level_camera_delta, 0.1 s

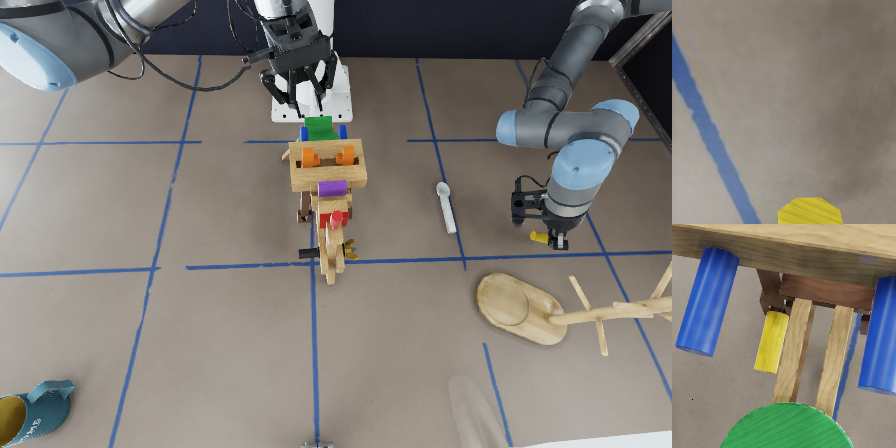R -34 417 444, 18 98 -9, -94 14 -31, 42. L 587 643 265, 47 87 -11, 25 -1 97, 22. Camera 703, 4 91 41, 100 -5 0

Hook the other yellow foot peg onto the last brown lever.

R500500500500500500501 L443459530501488532478
